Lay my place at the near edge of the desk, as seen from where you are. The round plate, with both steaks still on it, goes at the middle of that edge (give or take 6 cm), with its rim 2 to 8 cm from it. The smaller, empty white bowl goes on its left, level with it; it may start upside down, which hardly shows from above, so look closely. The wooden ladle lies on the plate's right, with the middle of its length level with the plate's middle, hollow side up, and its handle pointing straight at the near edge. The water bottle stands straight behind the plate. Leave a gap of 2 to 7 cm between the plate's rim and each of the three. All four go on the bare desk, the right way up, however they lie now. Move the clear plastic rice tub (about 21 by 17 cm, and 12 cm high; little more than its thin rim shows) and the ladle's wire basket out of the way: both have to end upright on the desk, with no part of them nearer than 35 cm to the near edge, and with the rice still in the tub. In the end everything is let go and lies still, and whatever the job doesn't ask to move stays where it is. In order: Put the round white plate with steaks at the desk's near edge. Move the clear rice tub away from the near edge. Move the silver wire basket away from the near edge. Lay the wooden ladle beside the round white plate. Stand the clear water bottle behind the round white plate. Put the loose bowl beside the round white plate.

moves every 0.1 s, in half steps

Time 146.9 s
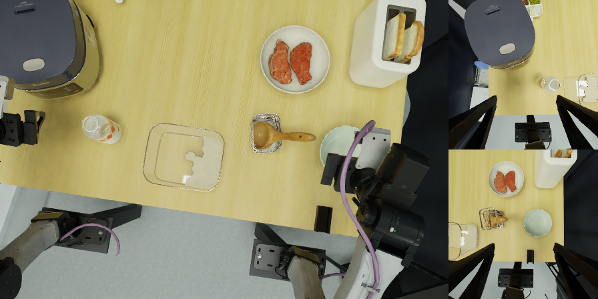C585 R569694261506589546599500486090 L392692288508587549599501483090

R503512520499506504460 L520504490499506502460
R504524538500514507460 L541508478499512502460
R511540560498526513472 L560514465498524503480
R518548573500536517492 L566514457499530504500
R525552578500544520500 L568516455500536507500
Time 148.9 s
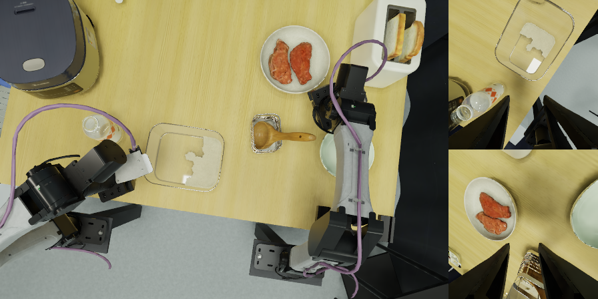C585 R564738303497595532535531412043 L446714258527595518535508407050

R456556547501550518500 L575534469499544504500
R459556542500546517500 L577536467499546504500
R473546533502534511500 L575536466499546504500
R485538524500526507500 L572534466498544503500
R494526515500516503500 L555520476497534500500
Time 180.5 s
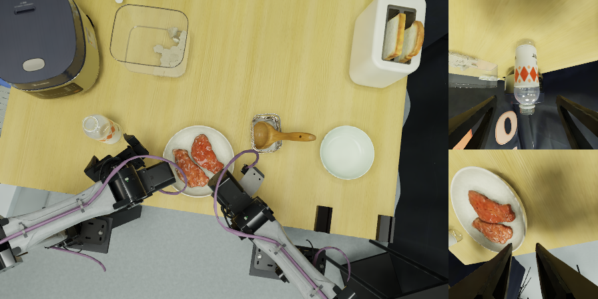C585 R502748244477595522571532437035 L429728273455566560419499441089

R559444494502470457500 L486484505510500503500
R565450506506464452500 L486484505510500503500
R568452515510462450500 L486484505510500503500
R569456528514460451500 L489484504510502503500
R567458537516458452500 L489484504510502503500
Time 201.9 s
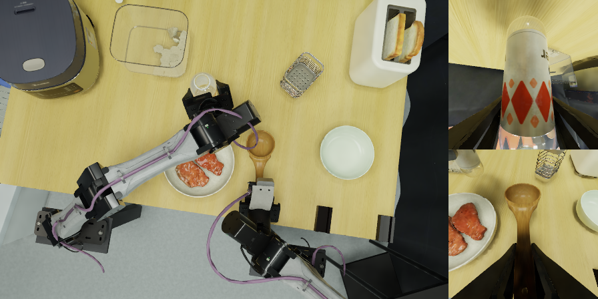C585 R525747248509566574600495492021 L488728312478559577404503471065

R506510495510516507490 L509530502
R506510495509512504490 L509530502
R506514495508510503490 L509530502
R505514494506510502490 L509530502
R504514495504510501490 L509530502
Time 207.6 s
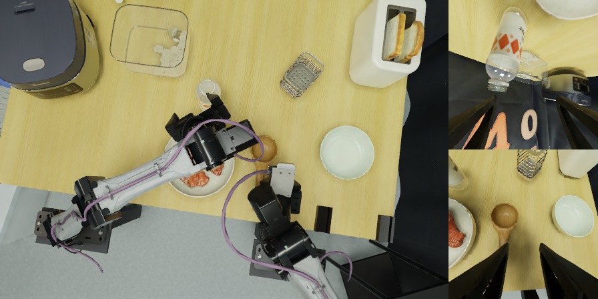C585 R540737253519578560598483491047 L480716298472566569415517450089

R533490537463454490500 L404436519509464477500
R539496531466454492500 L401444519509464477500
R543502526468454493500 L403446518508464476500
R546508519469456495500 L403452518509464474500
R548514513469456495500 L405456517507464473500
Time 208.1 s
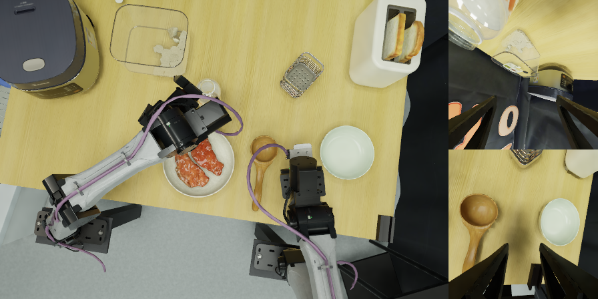C585 R555739258520588543596474509047 L464708304466567566431529434089

R550520507472458494500 L405464517507466473500
R551524505472460494500 L409466520510466470500
R546528502476462495500 L409472520511466471500
R542530504478464496500 L412472522513466469500
R527526507487470498500 L413474523514466468500
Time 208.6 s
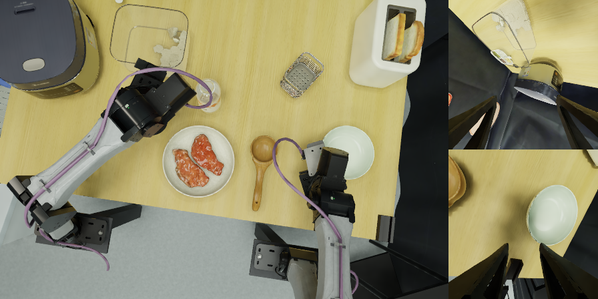C585 R568745256523593527591470527047 L446704310462569561451541423089

R514520515494476501500 L419476522515468469500
R501512518499480504500 L441480513513476475500
R494508515502486507500 L451482509512480477500
R492506511501490508500 L458484506511482478500
R487504511503492510500 L455486507510482480500
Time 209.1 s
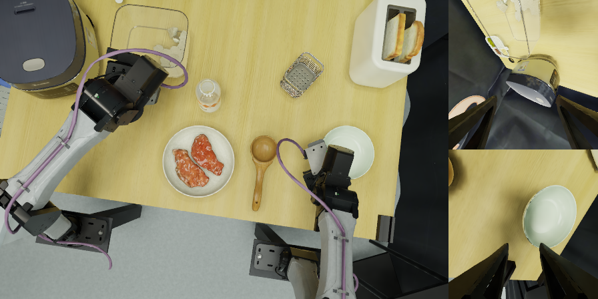C585 R571747257524593527589468533047 L435703315461571559467549419089

R487506508500492510500 L456484505510484483500
R487506508502492511500 L470484500508488486500
R487506508502494511500 L475484497508490489500
R487506508502494511500 L477484498508492489500
R487506508500494510500 L472482497508492489500
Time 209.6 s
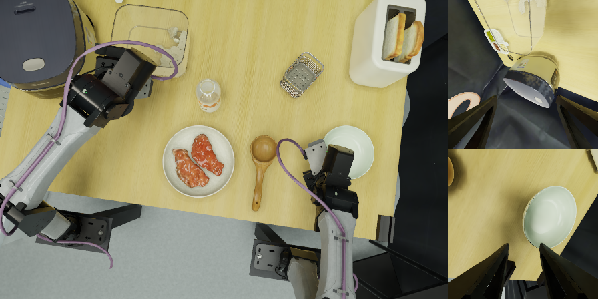C585 R571747257524593527588468534047 L431703317461571559473552419089

R487506508500494510500 L470480497508492489500
R487506508500494510500 L471478496507492490500
R487504508502494511500 L474480495507494490500
R487504508503494510500 L480484493506496492500
R490504507501494508500 L484486491505496494500
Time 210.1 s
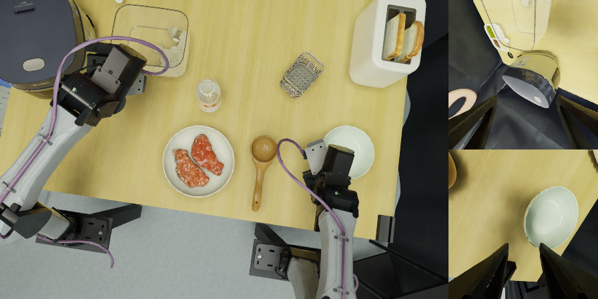C585 R570747257522594527589469534047 L428702318461571559477554419089

R492502507502496507500 L489486492504498495500
R491502506501496508500 L489486492504498495500
R491502506502496507500 L489486492504498495500
R491502506502496507500 L489486492504498495500
R491502506502496507500 L489486492504498495500
R491502506501496506500 L489486492505498496500
R491502506501496506500 L489488492
R492502504501496506500 L492492494
R494502505501496506500 L495496496
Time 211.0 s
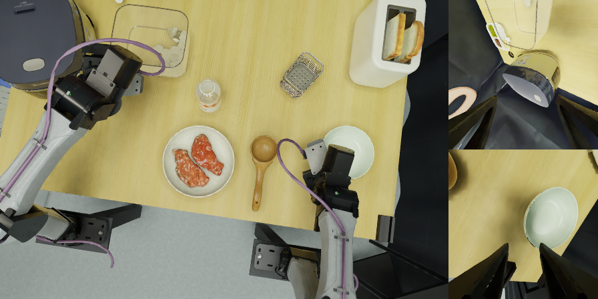C585 R570747257522594527589469535047 L427701317462571560478556420089

R494502505501496506500 L497498498
R492502504501496506500 L497498498
R491502506501496506500 L497498498
R492502504501496506500 L495498496
R494502505501496506500 L495498496
R494502505502496507500 L497498498
R492502504502496507500 L497498498
R491502506501496506500 L495498496
R492504504500496507500 L495498496
R498524513501496508500 L495498496
R503544522503496510500 L497498498
R506566529503496510500 L495498496
R505574534504494508500 L497498498
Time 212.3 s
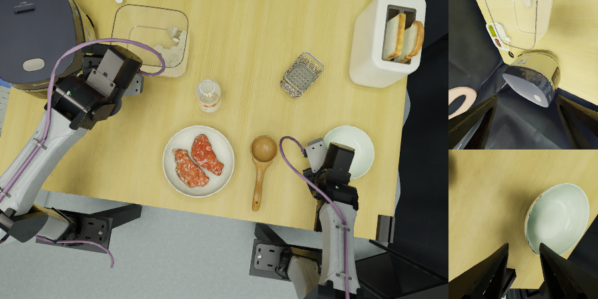C585 R572754258521595525589471535047 L427701317462571560478556420089

R504562535508494506500 L497498498
R504548538511494506500 L497496498
R502532534511496506500 L497496498
R500524530511496506500 L497496498
R497516520508496506460 L497498498
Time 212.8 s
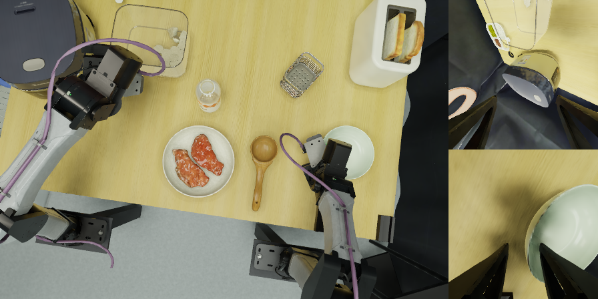C585 R573763262521594527589471535037 L427701317462571560478556420089

R495510514505496506460 L497496498
R494508508502496507474 L497498498
R489512502500496507492 L496498499
R490512500498496509493 L497498498
R488512499498496509493 L498496499
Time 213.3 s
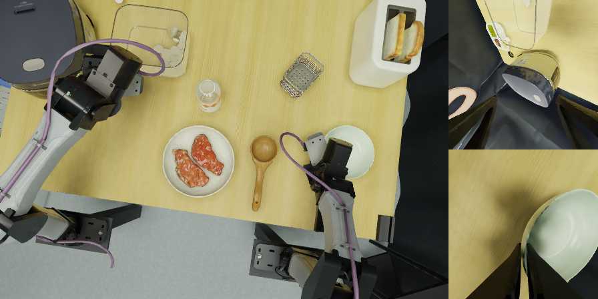C585 R574763264522593529589468534008 L427701317462571560478556420089

R490498503501496508493 L497496500
R492484507504496505493 L497496500
R492452511508494503493 L497496500
R494420515510494503493 L497496500
R457402501513482502493 L497496500
R421398489514470501494 L497496500
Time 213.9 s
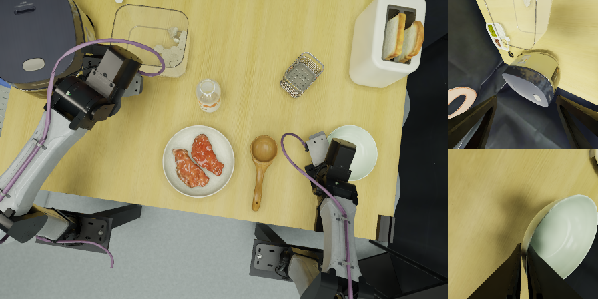C585 R572753264521592534587466536007 L427701317462571560478556420089

R399422475510462503494
R400450471505462504494
R412472465499466504494
R440490473498476503494
R439486478499478504494
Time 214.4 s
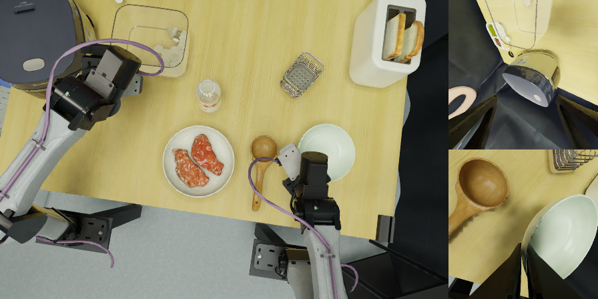C585 R554744259513590542577464554007 L427700317462571560478556420089

R433482483504476505494
R415478480506470505494
R438480487506478505494
R441482486504482505494
R437484488504480505494
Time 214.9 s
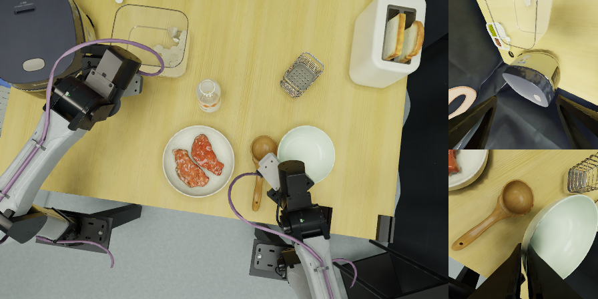C585 R541741255504590543566465566007 L427700317462571560478556420089

R416480486505474506494
R438478494508482506494
R440478498508484506494
R433476500508482506494
R414474499508474506494
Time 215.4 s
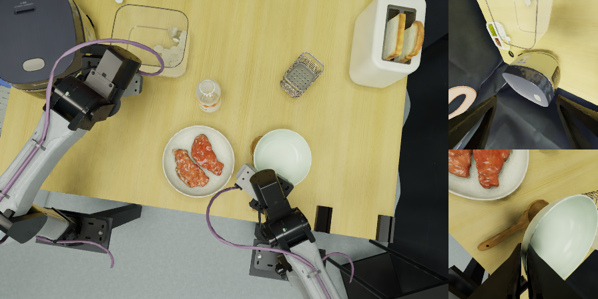C585 R527741251496590543553465577007 L427700317462570560479556420089

R434474506507482508494
R433474510507484508494
R427474511508482509494
R404472509508472509494
R425472514510480510494
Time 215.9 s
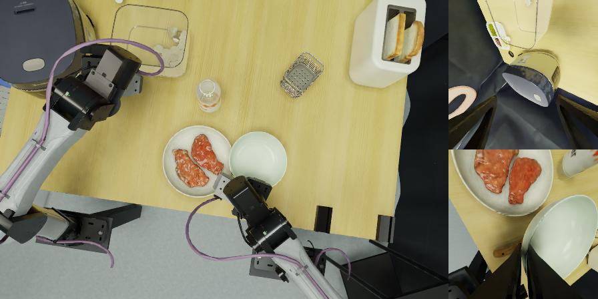C585 R514741248489591540538467586007 L427700317462570560479556420089

R421470519511482513494
R414472519511480513494
R394472516509472512494
R415472517509478512494
R416472520509478514494
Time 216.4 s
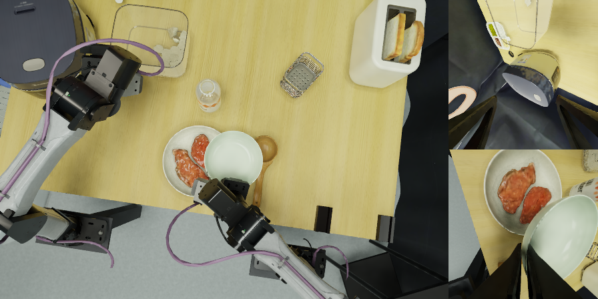C585 R501741248483591539526466591007 L427700317462570560479556420089

R410474518508474513494
R389478515506466512494
R377480516506462512494
R377480516508462513494
R378480517508462513494
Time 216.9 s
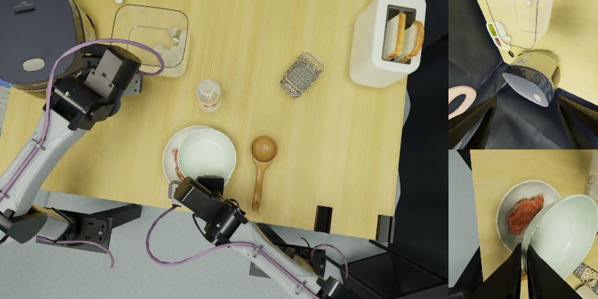C585 R485742249477591535509466594007 L427700317462570560479556420089

R380482518506460512494
R380484518506460512494
R380486518506458512494
R381490517504458511494
R381492517504456511494
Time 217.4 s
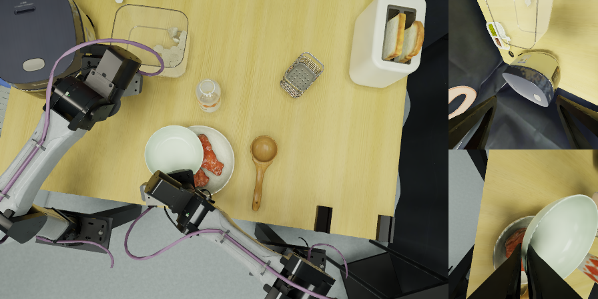C585 R467745251471591529488466593007 L427700317462570560479556420089

R381492517503456510494
R385496515503456510494
R386500513501456508494
R396508510499458504494
R407510508498462503494
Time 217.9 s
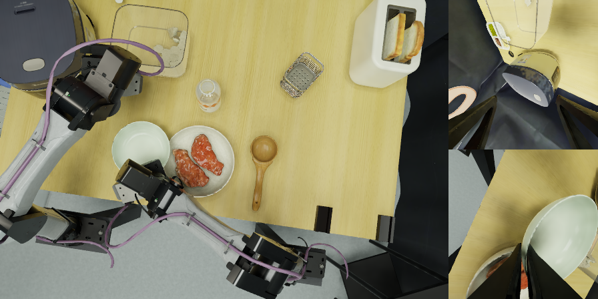C585 R448748255466591523467466588007 L427700317462570560479556420089

R428508504498468503494
R443506500496472502494
R450504498495476504494
R451502499495480504494
R457502498496484505494
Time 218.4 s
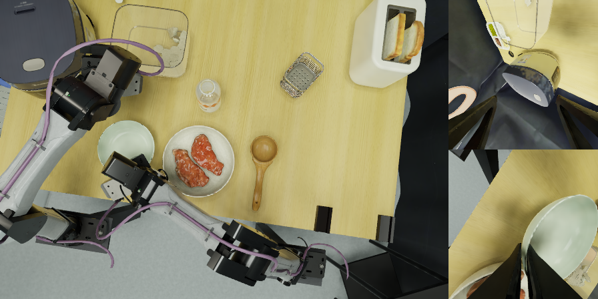C585 R440752257466592518457468584007 L427700317462570560479556420089

R461502496496484505494
R468498493495488506494
R469498495495488506494
R469500495495490506494
R468502496495488506494
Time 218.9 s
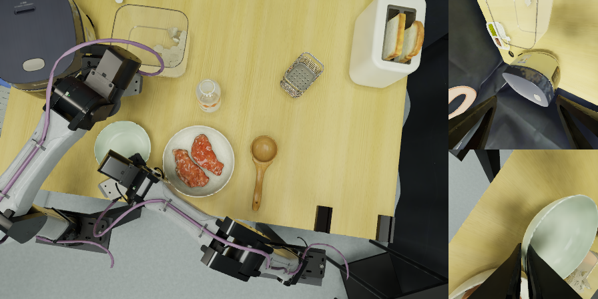C585 R438754258467593516454469583007 L427700317462570560479556420089

R468504496496490505494
R472498494495490506494
R475494494495492506494
R478490493497492508494
R476488495497492508494
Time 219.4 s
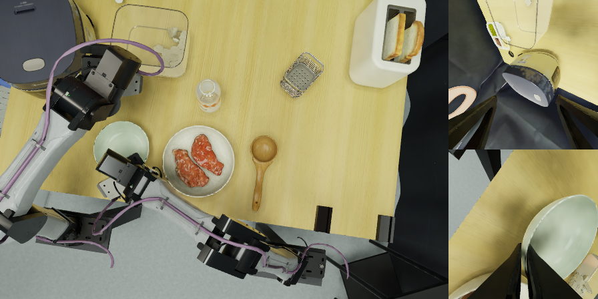C585 R437756258468593515453470583007 L427700317462570560479556420089

R476490495497492508494
R476490495497492508494
R476490495497492508494
R478492493497492508494
R478492493497492508494
R479492495497494508494
R478492493497494508494
R478492493497494508494
R478492493497494508494
R479492495497494508494
R479492495497494508494
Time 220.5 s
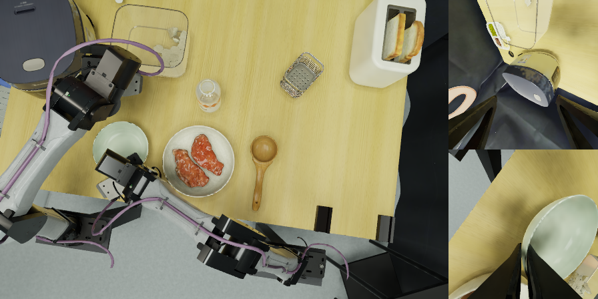C585 R437755258467593515452470583007 L427700317462570560479556420089

R481492496497494508494
R482492497497494508494
R482492497498494506494
R481492499498494506494
R483492500498496506494
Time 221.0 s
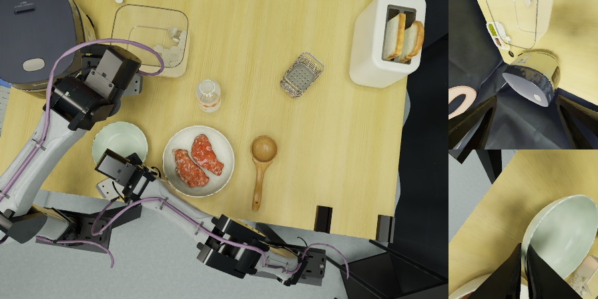C585 R436755258467593514452470582007 L427700317462570560479556420089

R484494498498496506494
R485494497498496506494
R485494497498496506494
R485494497498496506494
R485494497498496506494
R487494498498496506494
R487494498498496506494
R488494499
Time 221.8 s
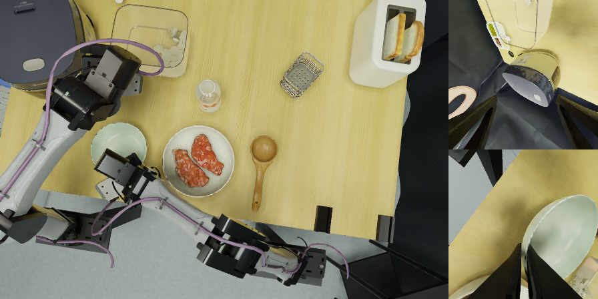C585 R436755257466593513451471582007 L427700317462570560479556420089

R489496502
R489496502
R489496502
R490496503
R490496503
R490496503
R490496503
R490496503
R490496503
R493496502
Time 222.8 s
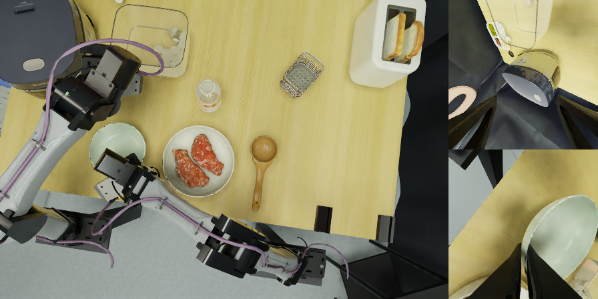C585 R435755257464593512451470582007 L427700317462570560479556420089

R496496502
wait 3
R503512502498500496494
R508524503496500492494
R508532503496500492494
R512534501496500495494
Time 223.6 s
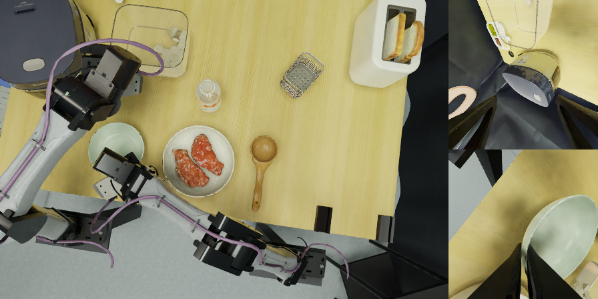C585 R434757257465593512450471582007 L427700317462570560479556420089

R511528498
R510522497
R511526496
R515530496
R519536494496502492533
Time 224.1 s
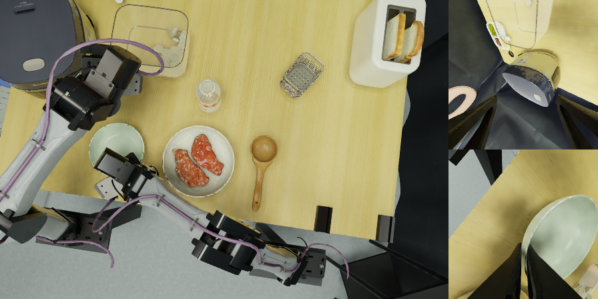C585 R433759258464593512450470581011 L427700317462570560479556420089

R524540491493502490533
R532546484491502486523
R541554478487502481500
R545542476487502481500
R548526478489502482500
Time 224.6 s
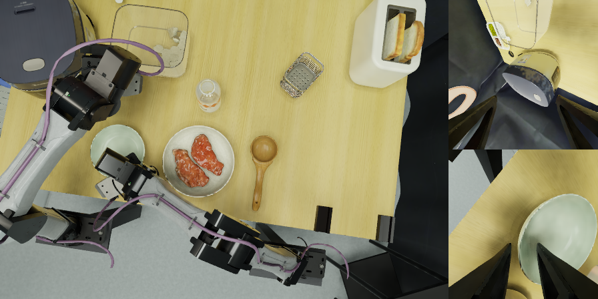C585 R433761257465593511450471582038 L426700317462570560479557420089

R555496476487502483500
R559470474489502484500
R565442473491502488512
R566418474494502491512
R572414473496502495506
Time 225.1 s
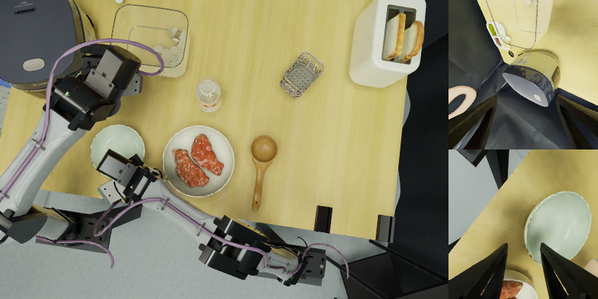C585 R438752255466594510449473582049 L426700317462570560479557420089

R579426471495502494500
R587442467494502491500
R585448466494502491500
R575456469494500491500
R567462473494500491500
